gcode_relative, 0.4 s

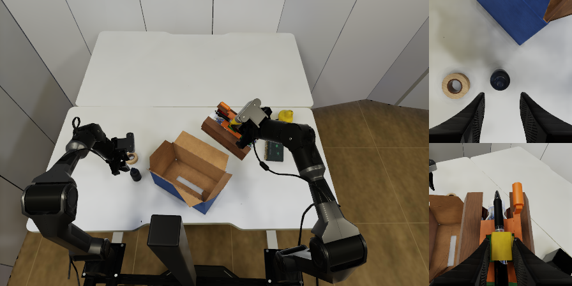R 335 -119 368, 57 58 -58, 79 -59 17, 22. L 306 273 130, 7 -26 -96, -97 -26 0, 38. Camera -144 -48 997, 54 0 -84, 4 -100 3

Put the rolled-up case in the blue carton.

T1 G91 G1 X-1.6 Y46.4 Z5.7 A0.8 B2.8 C2.7 S0.0
T2 G91 G1 X0.0 Y0.0 Z0.0 A0.0 B0.0 C0.0 S38.6
